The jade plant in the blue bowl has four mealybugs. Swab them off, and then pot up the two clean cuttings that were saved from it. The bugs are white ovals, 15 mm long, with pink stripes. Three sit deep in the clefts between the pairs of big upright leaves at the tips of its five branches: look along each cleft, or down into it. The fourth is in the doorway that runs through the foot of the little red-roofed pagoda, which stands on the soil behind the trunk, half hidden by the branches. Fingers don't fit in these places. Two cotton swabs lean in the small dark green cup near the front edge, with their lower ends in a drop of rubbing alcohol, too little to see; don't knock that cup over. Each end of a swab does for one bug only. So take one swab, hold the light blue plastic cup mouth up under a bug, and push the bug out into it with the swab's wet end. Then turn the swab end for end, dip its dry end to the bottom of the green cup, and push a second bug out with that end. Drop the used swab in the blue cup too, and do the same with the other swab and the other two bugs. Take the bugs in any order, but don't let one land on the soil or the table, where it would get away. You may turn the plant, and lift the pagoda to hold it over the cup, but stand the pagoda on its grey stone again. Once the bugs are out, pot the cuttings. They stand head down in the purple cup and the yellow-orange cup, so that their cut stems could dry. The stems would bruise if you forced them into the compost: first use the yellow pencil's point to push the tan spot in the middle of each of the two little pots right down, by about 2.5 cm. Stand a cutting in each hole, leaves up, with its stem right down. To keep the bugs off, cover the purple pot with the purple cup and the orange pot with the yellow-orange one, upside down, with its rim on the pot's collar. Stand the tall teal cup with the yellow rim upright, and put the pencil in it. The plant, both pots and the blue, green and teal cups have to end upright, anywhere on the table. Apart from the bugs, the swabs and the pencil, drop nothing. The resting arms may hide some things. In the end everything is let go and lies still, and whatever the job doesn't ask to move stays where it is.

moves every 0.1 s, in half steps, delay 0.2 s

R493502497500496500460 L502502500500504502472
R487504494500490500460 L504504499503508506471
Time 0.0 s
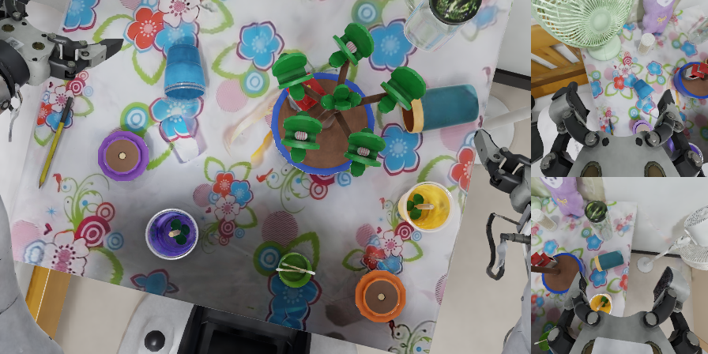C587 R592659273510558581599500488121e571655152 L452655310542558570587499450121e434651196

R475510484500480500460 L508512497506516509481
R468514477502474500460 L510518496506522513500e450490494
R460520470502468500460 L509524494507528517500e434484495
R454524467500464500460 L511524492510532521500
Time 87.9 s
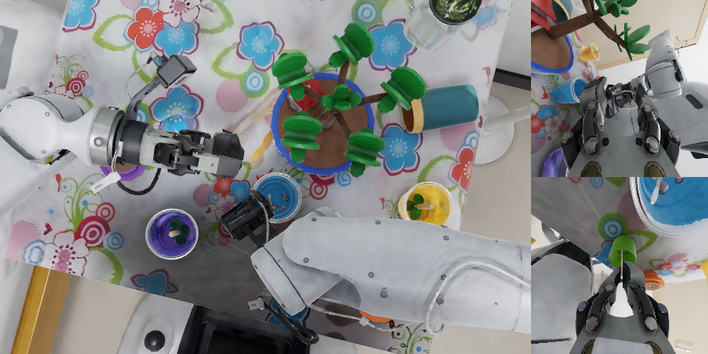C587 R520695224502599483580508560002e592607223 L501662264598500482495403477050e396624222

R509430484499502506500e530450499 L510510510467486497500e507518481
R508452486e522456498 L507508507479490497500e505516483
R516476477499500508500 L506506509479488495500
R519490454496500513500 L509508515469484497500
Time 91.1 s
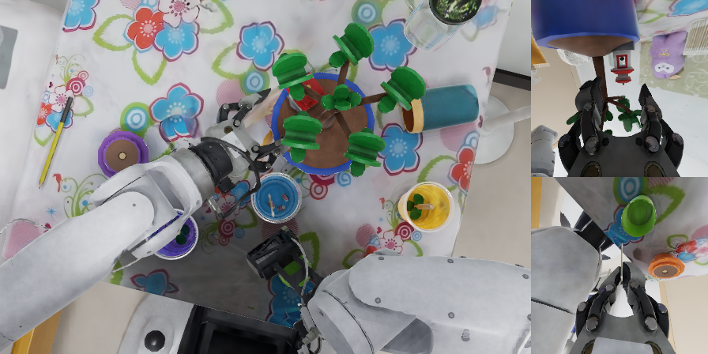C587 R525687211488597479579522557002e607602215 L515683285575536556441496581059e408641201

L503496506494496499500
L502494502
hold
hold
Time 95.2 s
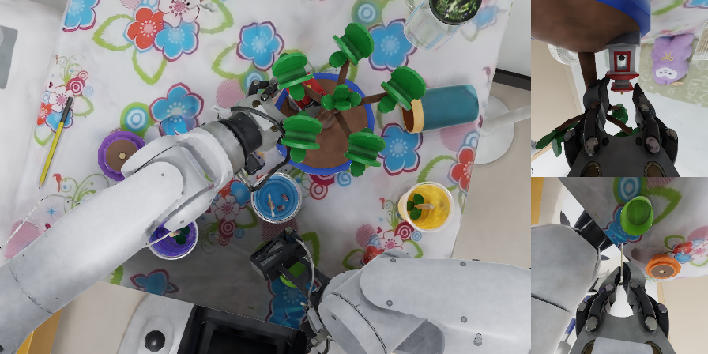C587 R528686213485597482575523563002e612600211 L524682293574538555440501580036e417644207

R533486527525484518500 L460494505
R524486524525482518500 L454494506
R520488525527482518500 L456492505
R518488521528482520500 L466492494502506500490
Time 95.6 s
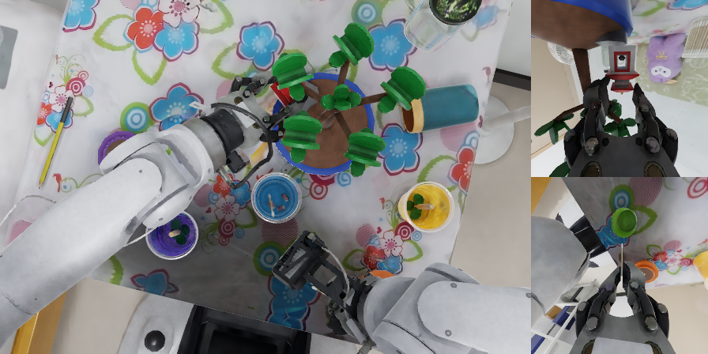C587 R533683218473596498562519576002e621595200 L516681294574538555440501580036e412642207

R520490521526482520500e538498425 L475488484502514500490
R522490521525482518500 L490484467500524500490
R520490523525484518500 L501480457500532500490
R518490521525484518500 L510478450502536500490
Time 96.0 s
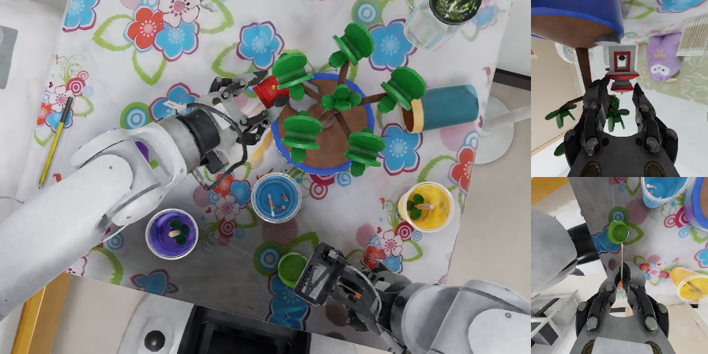C587 R535680222460591510548511587002e628593189 L512680291578538549446501584036e406639206

R520490523525482518500 L511476447502538500490e484484513
R522492523525482518500 L516478438500540500490e488486512
R525492526525484518500 L516478436500538500490
R519498517514494510500 L508486462502522500490
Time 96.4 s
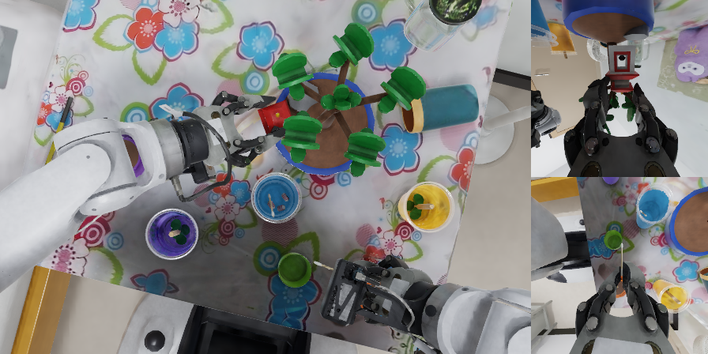C587 R537677226443580520530498595002e632592176 L514675279589538523474502597036e401635209

R517502517512494508500 L509490458502518498490
R510500521516488511500 L512494439500526500490
R514504524516490509500 L513492435500526500490
R509508531518488513500 L512492437502524500490
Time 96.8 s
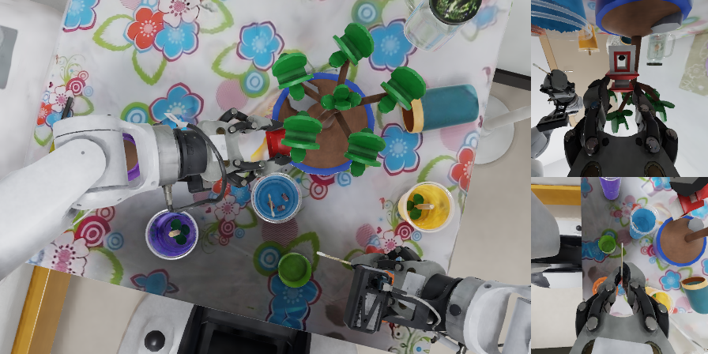C587 R539675230434571524522488597002e633592172 L516674268592538507492502600036e400633211

R507510539521486515500 L511494431500526500490
R507514531516490509500 L509496446500520500490
R504514534516488509500 L506494466502512500490
R501512540518486511500 L504494477502508498490
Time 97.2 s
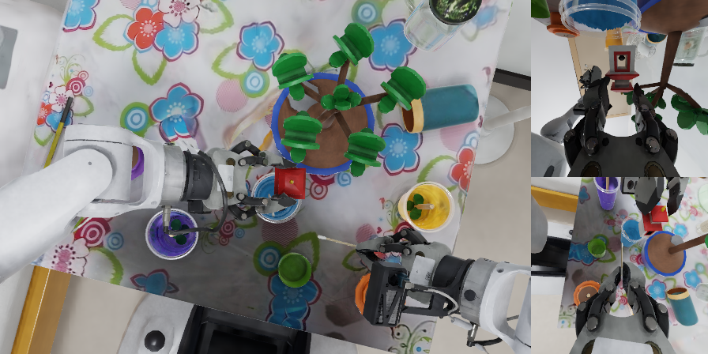C587 R540676236425561526515477596002e632594174 L518673256592539492508502600036e399632212

R503514542516488509500e489524530 L505496481500508498490e494488515
R499512533514490508500e490524524 L502498487e493486517
R500512526512492508500
R502510522509494507500
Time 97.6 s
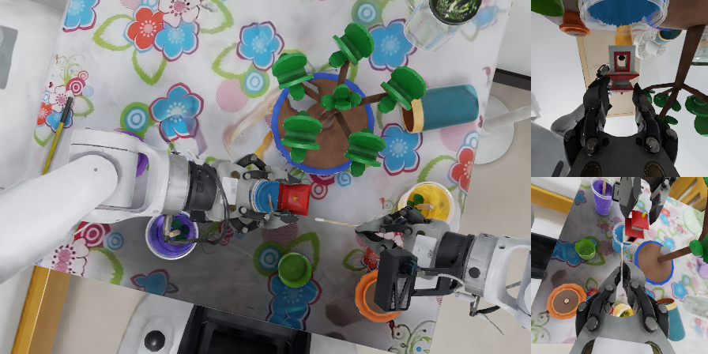C587 R539677243418552525508467594002e631597179 L519673252592538487513502599036e398631213

R503508520507496505500
R501506516507496503500
R502506512504496501500
R502506514505496503500 Le494488513
